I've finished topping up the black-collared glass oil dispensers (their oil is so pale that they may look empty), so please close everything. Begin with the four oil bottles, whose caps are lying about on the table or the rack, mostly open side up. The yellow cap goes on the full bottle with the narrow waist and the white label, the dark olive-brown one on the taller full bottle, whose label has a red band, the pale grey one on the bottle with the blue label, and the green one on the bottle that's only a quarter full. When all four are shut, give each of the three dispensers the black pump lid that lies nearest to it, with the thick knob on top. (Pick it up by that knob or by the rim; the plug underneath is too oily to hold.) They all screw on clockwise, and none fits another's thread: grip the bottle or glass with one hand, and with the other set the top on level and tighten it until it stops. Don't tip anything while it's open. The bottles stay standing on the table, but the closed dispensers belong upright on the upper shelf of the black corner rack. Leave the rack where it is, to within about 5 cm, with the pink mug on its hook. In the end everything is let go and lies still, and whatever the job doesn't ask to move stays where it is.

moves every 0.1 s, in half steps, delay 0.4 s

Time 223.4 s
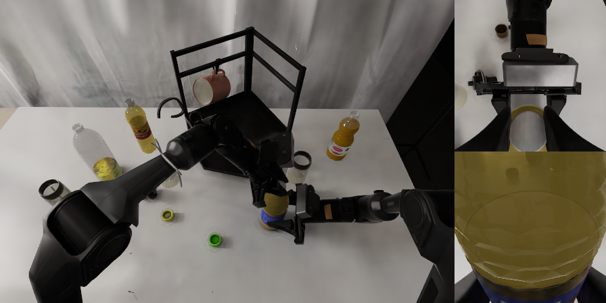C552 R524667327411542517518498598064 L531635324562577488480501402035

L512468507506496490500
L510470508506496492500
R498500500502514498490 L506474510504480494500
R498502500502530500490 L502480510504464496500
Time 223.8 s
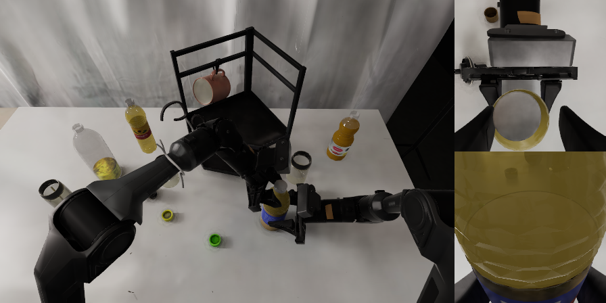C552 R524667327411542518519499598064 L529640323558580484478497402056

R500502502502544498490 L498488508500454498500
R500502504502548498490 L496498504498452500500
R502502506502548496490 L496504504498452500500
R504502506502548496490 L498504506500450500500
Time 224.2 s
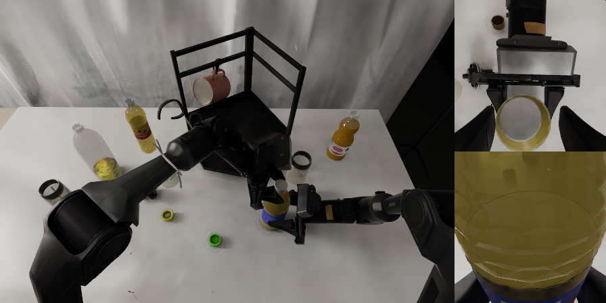C552 R524666327412542521523500597064 L530636325562578489484499401056

R504502504502548496490 L498506506500450500500
R504500504502550496490 L498504506500450500500
R506500504500550498490 L498504506500450500500
R506500504500550498490 L498504506500450500500
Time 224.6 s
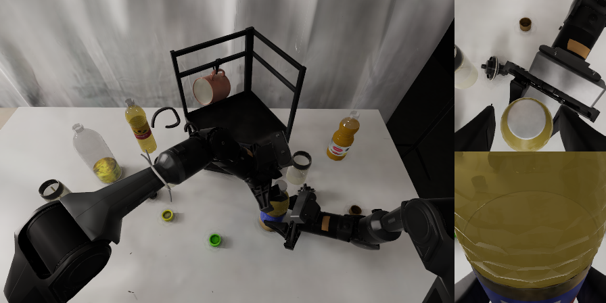C552 R524666328420541543548500588064 L530634326563577506510499401056

R508500502500550498490 L496504504502450500500
R508500502500550498490 L496504504502452500500
R510500502500534498490 L496502504502468500495
R510500500500518498490 L498500504502484500495
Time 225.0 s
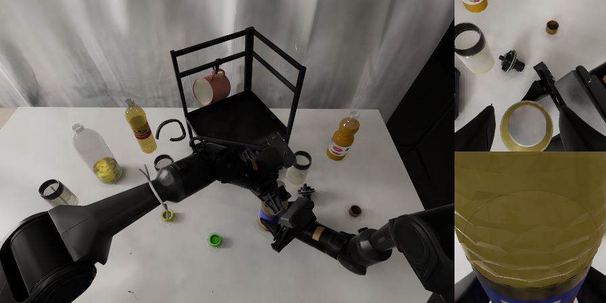C552 R524667329435542563570499572064 L530634327559578523538498407056

R508502498 L498500502504496500494
R502502496 L500500500504500500494
R500500496 L502500500504500500494
R500500496 L502502500504500500494
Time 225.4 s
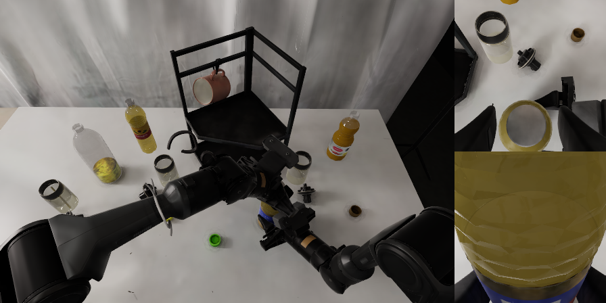C552 R525667329452542577585499553064 L529635327551578536559499419053

R500500496 L502502500502500500494
L500500500502500500494
L500500500500500500494
L500500500500500500494
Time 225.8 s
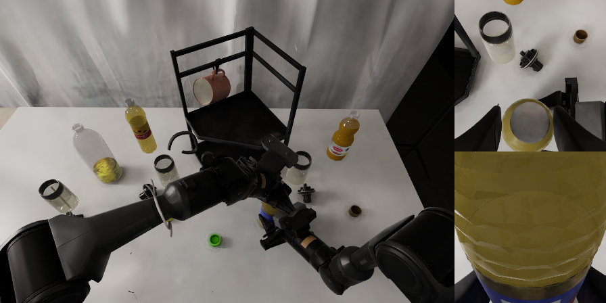C552 R526667329453542578586499552064 L529635328551578537560499420045

L500500500500500500494
L500500500500500500494
L498500500500500500494
L498500502500500500494
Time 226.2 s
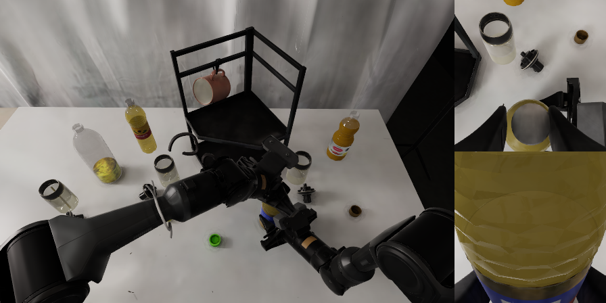C552 R526667329454543578585498552064 L529635328551577538560500420036

L498500502500500500494
L498500502500500500495
L498500502500500500507
R500500500500486500490 L500500500500514500500
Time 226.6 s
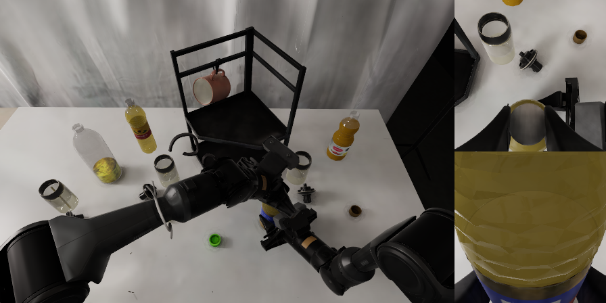C552 R526667329454543578585498552064 L529635327551577538559500420029

R500500500500472500490 L500502498500528502500
R498500498500460500490 L502502496502540502500
R496500496500454500490 L500504496502546504500
R494500496500454500490 L500504496504550504500
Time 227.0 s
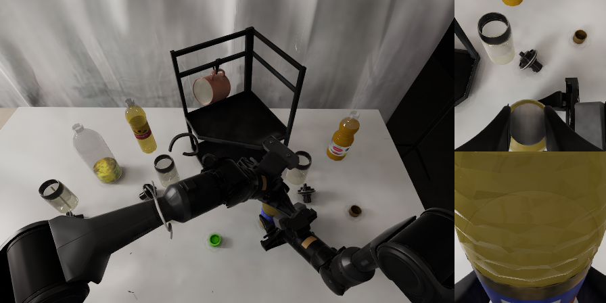C552 R526667329453543577585498552064 L529635327551577537559500419029

R492502496500452502490 L502504494504552506500
R492502496500452502490 L504504494504552504500
R494500496500452502490 L504504494502552504500
R496502494500452500490 L504504490502554504500
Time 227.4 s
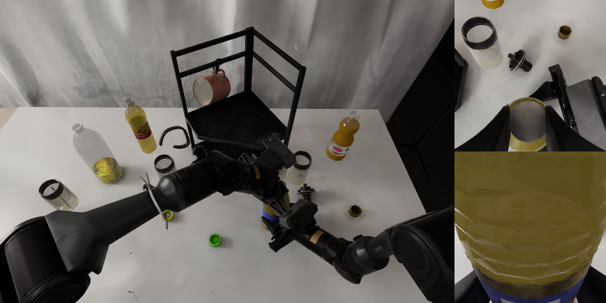C552 R526667329440543567573497568064 L530635327558577527544498410030

R498502494500452500490 L501504488504556504500
R498500494498468502490 L499506488502540504500
R498500494498482502490 L502504490500524502500
R498500494498492504490 L502504492500514502500
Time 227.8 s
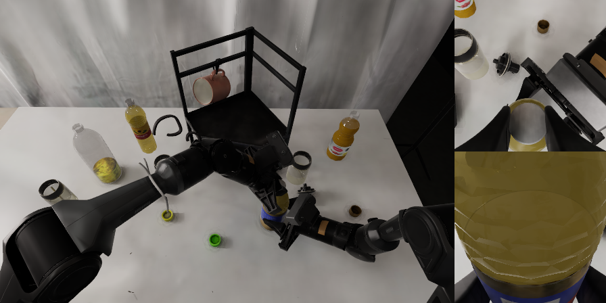C552 R525667329424543550554498584064 L530635327563577512521498402030

L502504492500510502500
L502504494500508502500
L502504494500508502500
L502504496500508500500
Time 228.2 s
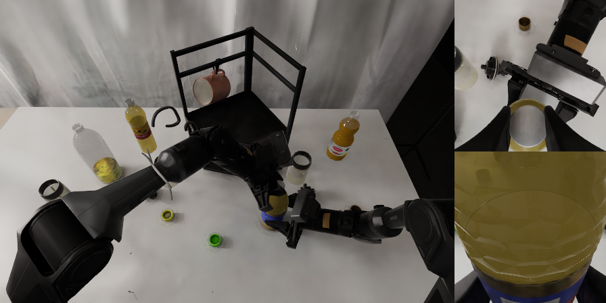C552 R524667328418544537540497592064 L530635326563577502505499400030

L500504496502506500500
L500504496
L498504496
L498504498
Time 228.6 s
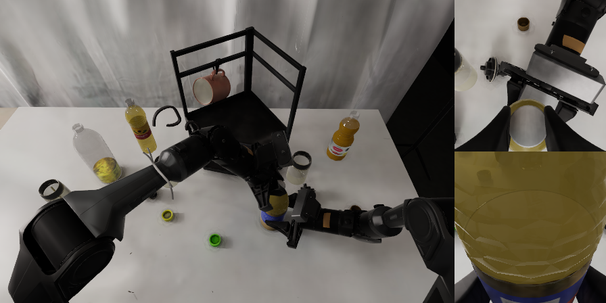C552 R524667328417543536539497592064 L531635326564577502503499400030

hold
hold
hold
L498504498
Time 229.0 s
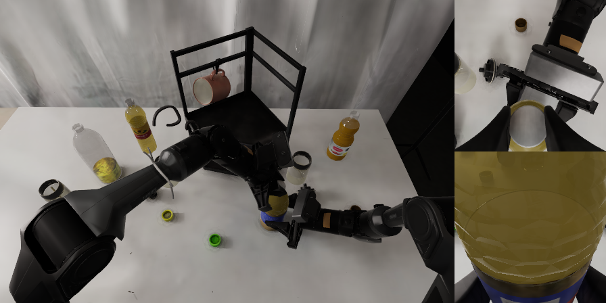C552 R524667328417542535538498592064 L531635326564577501501500400030

L498504498
L498502498
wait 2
R500500500500490500490 L498502498498512502500
R500500500500478500490 L498502498498524502500
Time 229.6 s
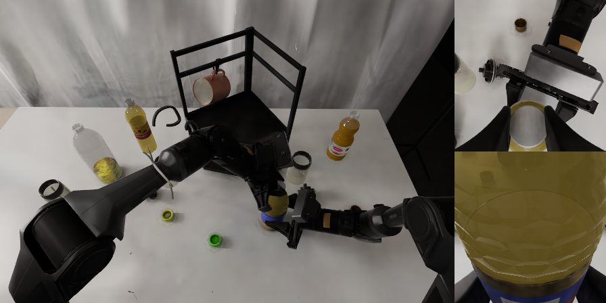C552 R524667328416542535538498593064 L531635326564577501501500400030

R500500500500468498490 L500502496500536502500
R502500498500464498490 L500502492502542502500
R502500496500474498490 L502502492502530502500
R502500496498488500490 L502500494500518500500
L502500498498506500500
hold
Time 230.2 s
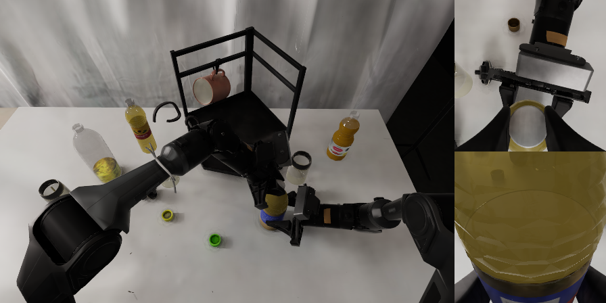C552 R524667328413542525526498596064 L530635326563577494490500400030

hold
hold
hold
hold
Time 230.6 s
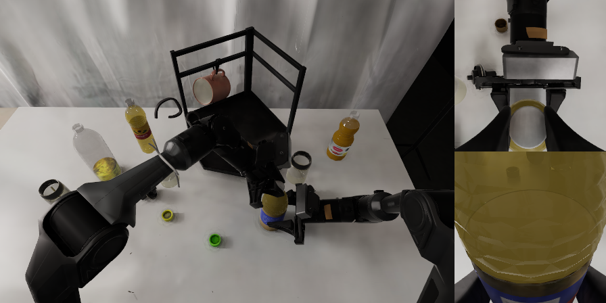C552 R523667327411543517518497598064 L530635325562578489481501402029

hold
hold
hold
L502500498500502500522
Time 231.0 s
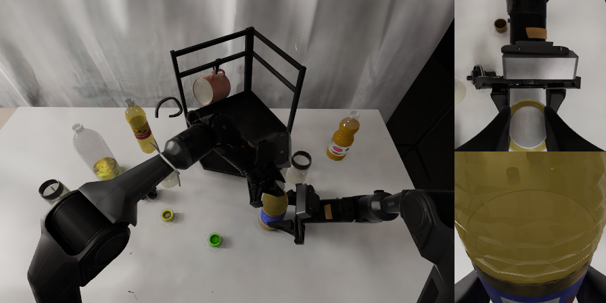C552 R523667327411543517518498598064 L530635325562578488481500402029

L502500498500500500522
L502498502500498498512
L502494508
L502494506
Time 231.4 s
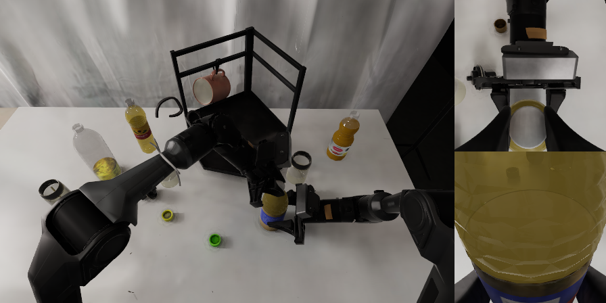C552 R524667327411543517518498598064 L530635325562578487480500402034

L504494504
L502482504
L498470504
L488454501502498496500
L476440501504500492500
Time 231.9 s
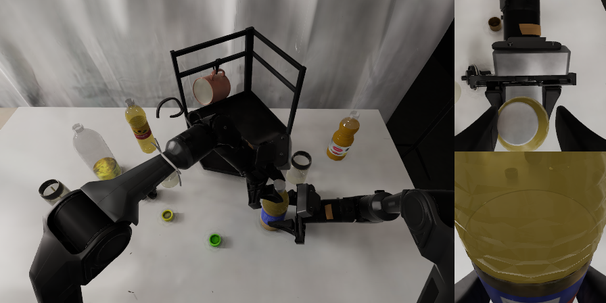C552 R524667327411542517519500598064 L530636324561578486478499402050

L466434502508500490500
L462434506511502485500
L462438504511502483500
L460444504513502481500
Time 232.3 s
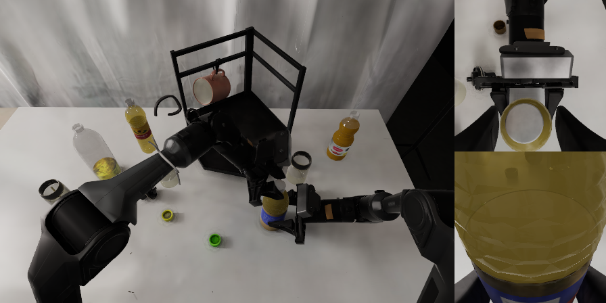C552 R524667327411542517519499598064 L529633325562577487480501402050

L474462499507502488500
L486478497504502494500
L496490496
L500494492
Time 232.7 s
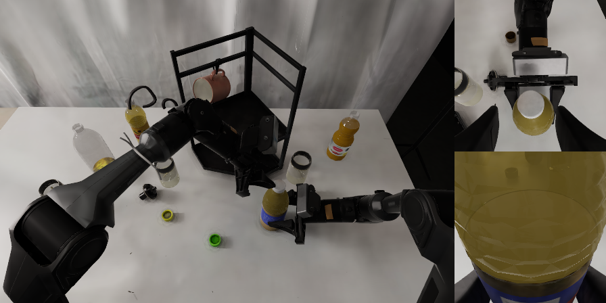C552 R524667327411542517519499598064 L524622327568573492481508402050

L500494492
L500494492
L500494494
L500496496
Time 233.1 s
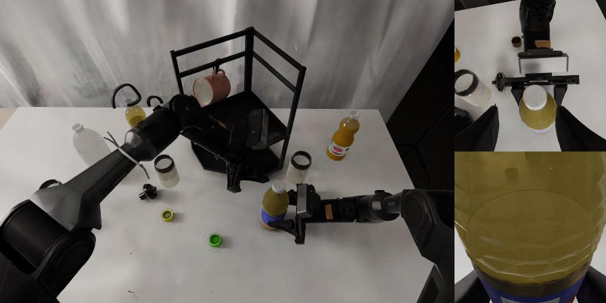C552 R524667327411542517519499598064 L521619328571570495481511402050

hold
hold
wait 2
R502494500
R502488500
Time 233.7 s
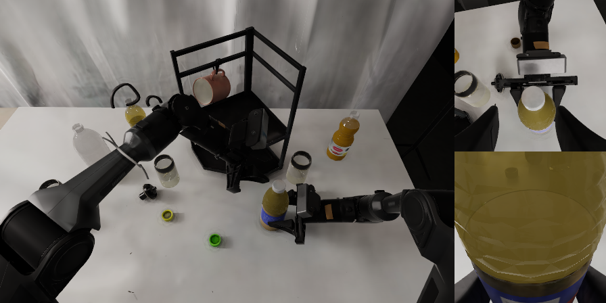C552 R524667327411542517519499598064 L521618327571570494481511403050

R500490500
R498490498
R498490498 L496506498
R498490498 L492512496500496502500
R498490496 L484522495498494506500
R498490496 L480528495498492508500
R496474498500498506490 L476532497498490508500
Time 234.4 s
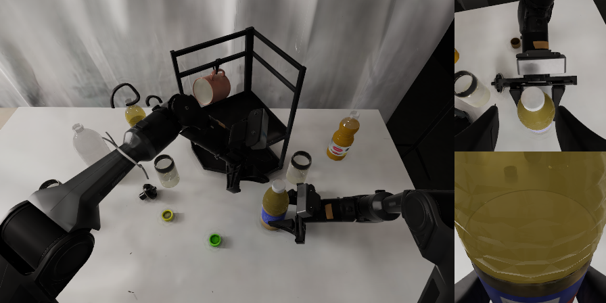C552 R524667328412543518519498598064 L521618327571570494481511403050

R492460498502496508490 L474534499498488510500
R496434500502498508490 L474534499500488510500
R502416502502502506490 L474534501500488510500
R520412507500510506490 L474534501500488510500
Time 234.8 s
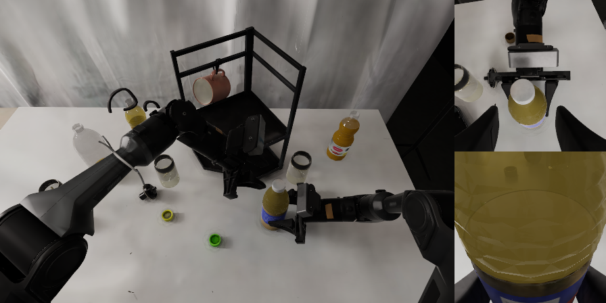C552 R524666327412544518519498598064 L519621325569572493482508402050

R537418514500518506490 L474534501500488510500
R557432521500528508490 L472534499500488510500
R567444523500534508490 L472534499500488510500
R573456523498536508490 L472534499500488510500
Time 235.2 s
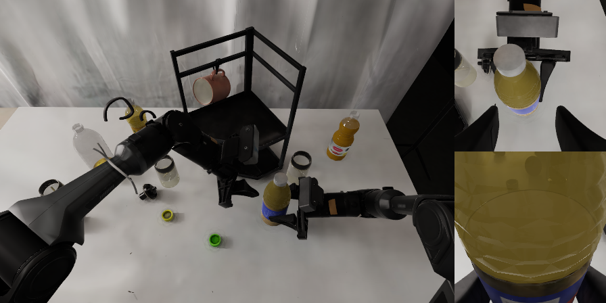C552 R524657328411542519519497598064 L515626323566575495487506401050

R577460525498536508490 L474534501500488510500
R579462531500536506490 L472534499500488508500
R582464532500536504490 L472534499500488508500
R584472532498536502490 L472532499500488510500
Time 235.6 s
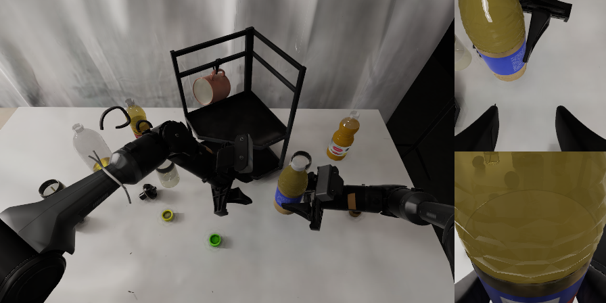C552 R533646331414541532533496594064 L511631321563578497491503400050

R586480536498536502490 L472532499500488510500
R590492540500536502490 L472532499500488510500
R592498542502536500490 L470534499500490510500
R592502544502536502490 L472534499500490510500
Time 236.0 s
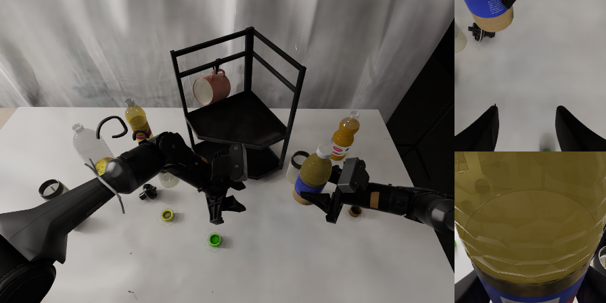C552 R546640335421540547550496587064 L507636319560580499496501400050

R592508546502534502490 L472534497502490508500
R594516548502534502490 L472534497502490508500
R594518546502532500490 L472534499502490508500
R594520546502532500490 L472534499500490510500
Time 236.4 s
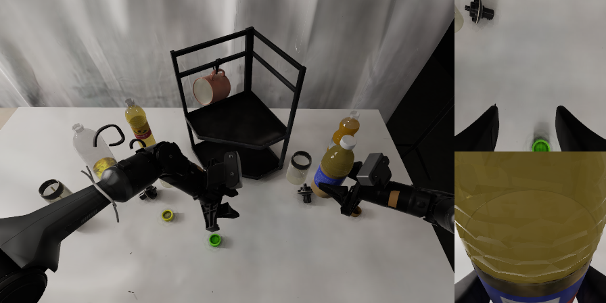C552 R560639340430540560564497577064 L503641317556583501502500400050

R594520544504532500490 L472534499500490510500
R594522544504532500490 L472534499500490510500
R596522544504532500490 L472534497502490508500
R596522542504530498490 L472532497502490508500
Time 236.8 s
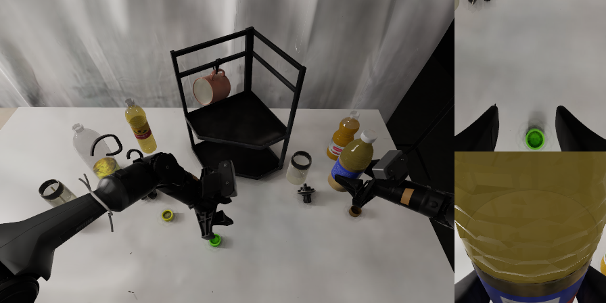C552 R573642346441540570576498565064 L499646315553585502506499400050

R596522540504530498490 L470532497502490508500
R596524538504530498490 L470532497502490510500
R594526536504530500490 L468530497502490510500
R579542531504526500490 L468530497502490510500
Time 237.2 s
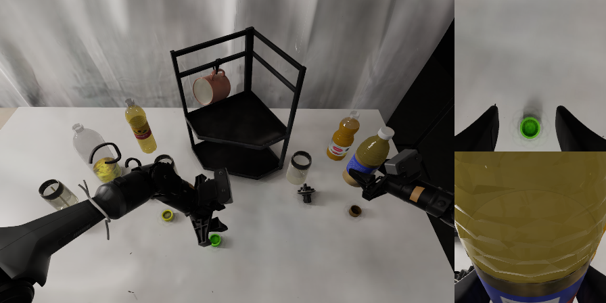C552 R587646352452539579585498553064 L495651313549587503511498401050

R561554523504520500490 L470530497502490508500
R541544514504512498490 L478522501502492506500
R524538509504508498490 L480526503502494506500
R516532507504504498490 L482530503502494506500
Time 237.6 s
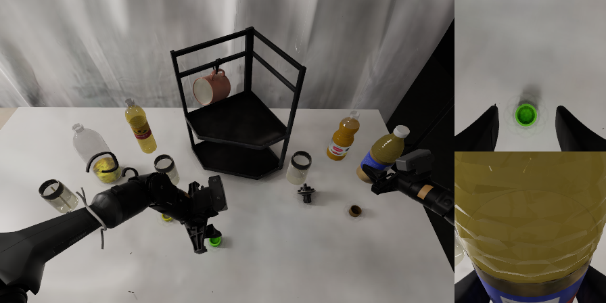C552 R600651357464539585592498540064 L490655312545589505516498401050

R512520505 L484526503502494506500
R508516504 L488528505502496506500
R506510504 L492530504
R506508506 L492532504
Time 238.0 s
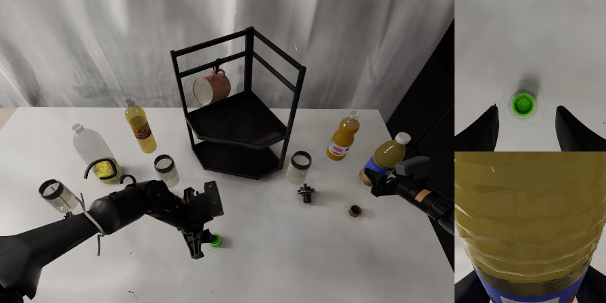C552 R605659359469539587594498534064 L487659310543590506520498402050

R506510504504502500490 L494532504
R506510502502502500490 L496528504
R506510500 L498528504500500504500
R506512498500502500490 L498528504
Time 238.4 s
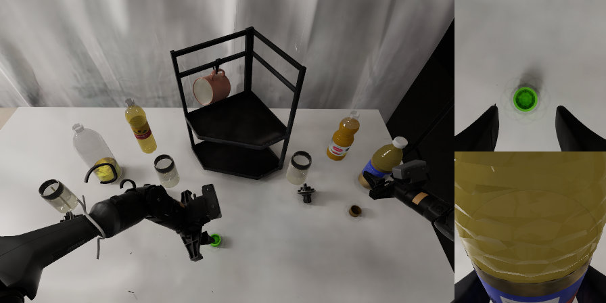C552 R606663359470540587594498534064 L486661310542591508523499403050

R506516498498502500490 L498528502
R506510498 L498522500
R506508500 L498518500
R506506500 L498514500
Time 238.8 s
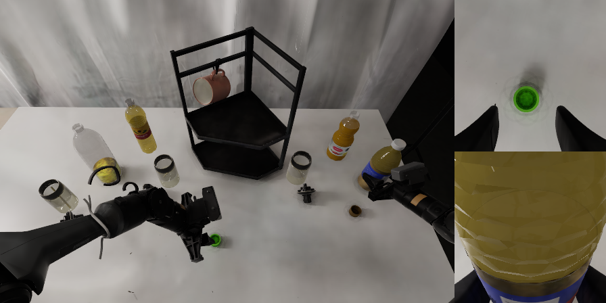C552 R606665359470540587594498534064 L486664311541591508524498403050

R506504500 L498514500
R506504500 L498514500
R506504500 L498514500
R504504500 L498510500
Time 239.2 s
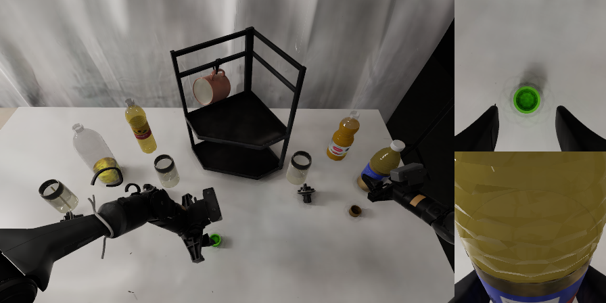C552 R606666358470541586594498534064 L486666311541591509524498403050

R504504500 L498506500
R502504498
hold
hold
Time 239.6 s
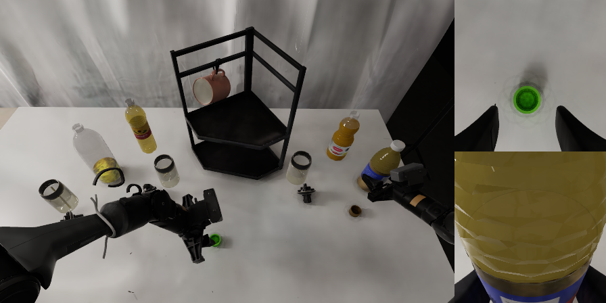C552 R606666359470541586594498533064 L486667311540591508524499403050

hold
hold
hold
hold
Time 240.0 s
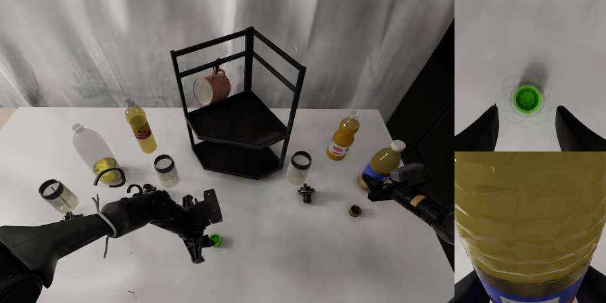C552 R606666359471540587594498533064 L486668311540591508523499403050

L504514502
L510528502
L512538501
L514538501
L510526504
L510520504
L508518504
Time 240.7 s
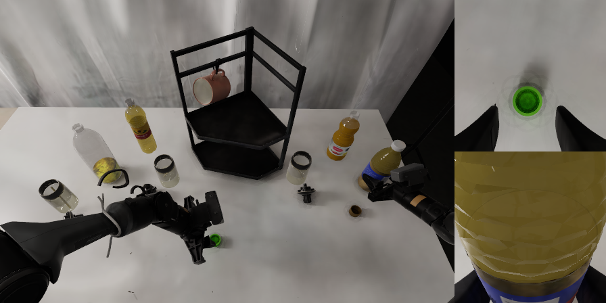C552 R606666359471540587594498533064 L486670311539592508523499403050

L508520502
L508518502
L508516502
L508516502
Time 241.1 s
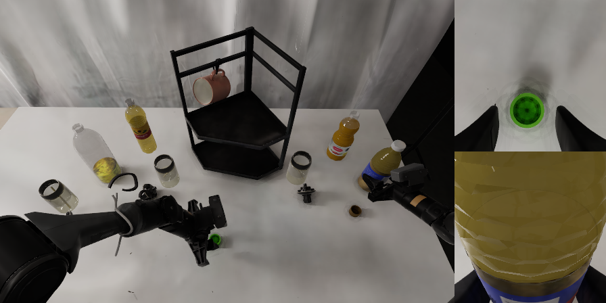C552 R607666359471540587594498533064 L488675311539592508523499403050

L506516502
L504510502
L504504500
hold
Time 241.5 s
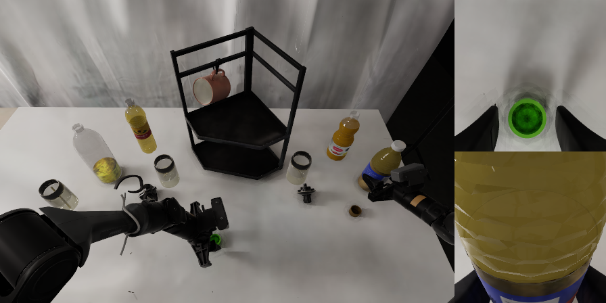C552 R607666359471540587594498533064 L489679312540591508523499403050

L502500498500498498495
L502500500500498498495
L502500500500498498492
L500498500500498500492
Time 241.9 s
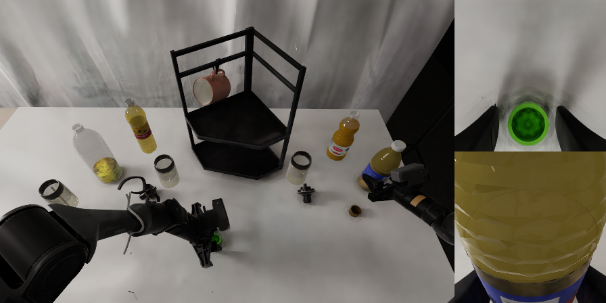C552 R607666359471540587594498533064 L489680312540591509523499403050

L500500500500500500492
L500500498500500500492
L500500500500500500492
L500500500500500500492
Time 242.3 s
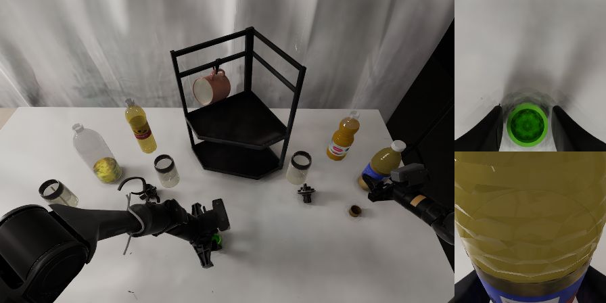C552 R607666359471540587594498533064 L489680312540591509523499403042

L500498500500500500492
L500498500500500500495
L500498500500500500495
L500500500500500500506
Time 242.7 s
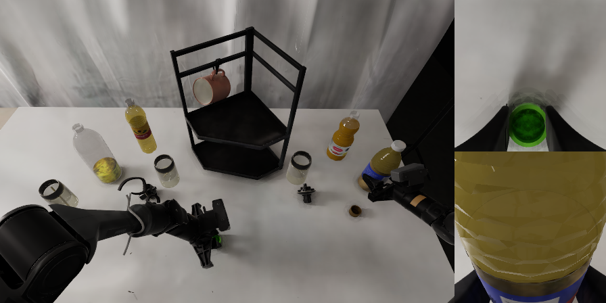C552 R607666359471540587594498533064 L489680312540591509523499403031

hold
hold
hold
R500500500500500500532
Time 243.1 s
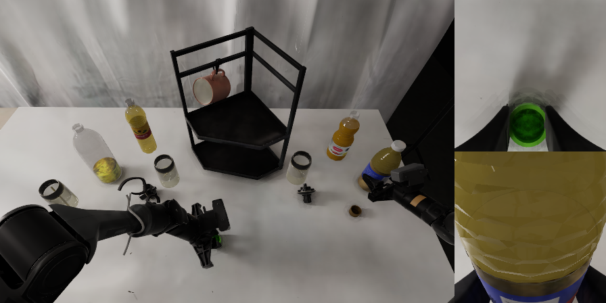C552 R607666359471540587594498533064 L489680312540591509523499403031

R500500500500500500532
R500500500500500500526
R500498502500500500507
hold
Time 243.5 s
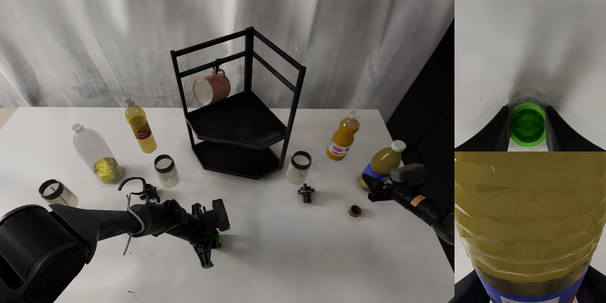C552 R607666359471540587594498533066 L489680312540591509523499403031

hold
hold
R507494486 L500490500
R513490469 L500480500
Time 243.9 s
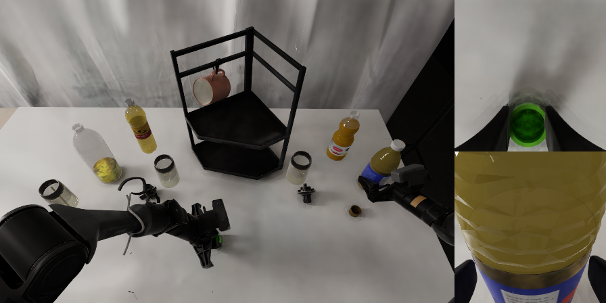C552 R607667358471540587595498533094 L489680312540591509523499403031

R518480445498502500500 L500464500
R515468431498504502500 L502450500
R493458436494514508500 L502440500498498494500
R474454447489524515500 L498438502498498494500
R458462464483534521500 L496440504496492492500
R455472476481540523500 L496440506496488490500
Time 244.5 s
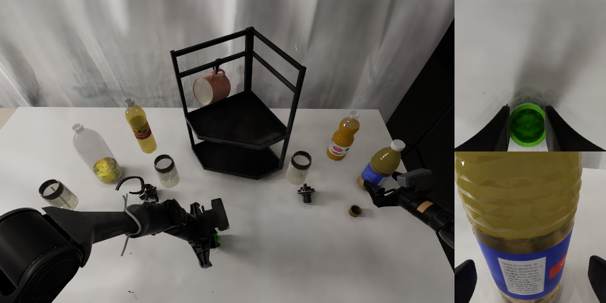C552 R610666353473542587595498531094 L488678311539592509523500403031

R449480480481544525500 L498442506493484488500
R447484480481544525500 L500444506491482484500
R441484481481544527500 L504448508489480482500
R435484481483542529500 L506452510489478480500
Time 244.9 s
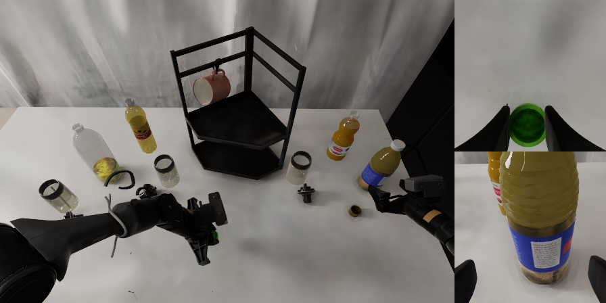C552 R606659344481546587598507517094 L488670311541591508525498403031

R427480483483538531493 L510452510489476478500
R423478485485536533493 L510454510489476478500
R450484490489524525500 L510464508493484484500
R447484488489520525495 L510464508493484482500
